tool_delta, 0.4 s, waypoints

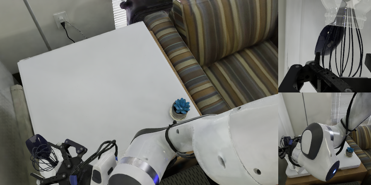R -255 651 153, -90 15 40, -39 9 -92, 80. Camera 875, 0 88 48, 100 0 0

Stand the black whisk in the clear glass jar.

R474497448500500500499
